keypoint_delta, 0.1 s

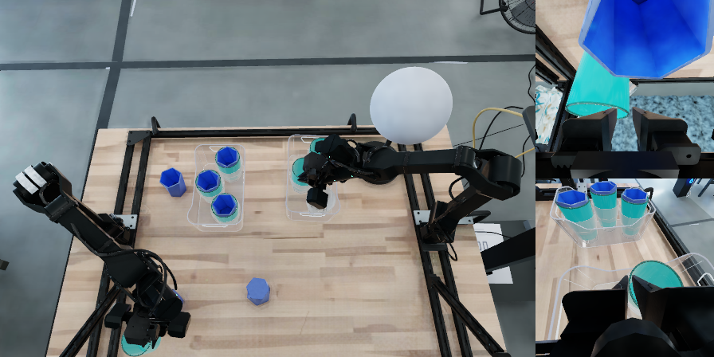R 93 896 430, -68 71 17, 19 -4 98, 6. L -294 918 0, -13 70 -70, 99 5 -13, 19. Camera 1018, -1 90 43, 100 1 0

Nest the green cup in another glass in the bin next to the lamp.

R500502500496502484503500516 L500501500481499502519501497
